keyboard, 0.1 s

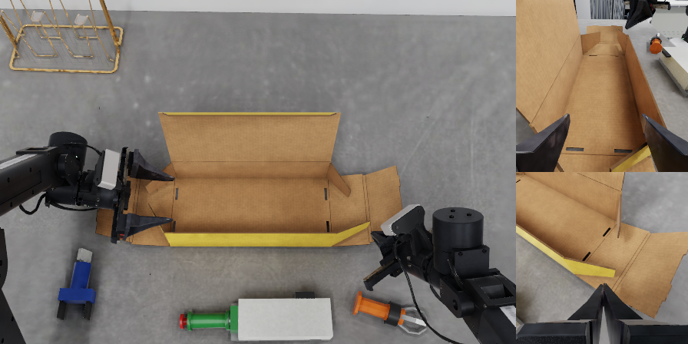R 207 772 274, -41 71 57, 82 2 58, 0. L -147 781 345, 95 32 2, 2 0 -100, 74. Camera 853, 1 89 45, 100 -1 0

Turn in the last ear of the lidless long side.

R> a4 f8 w6 e1
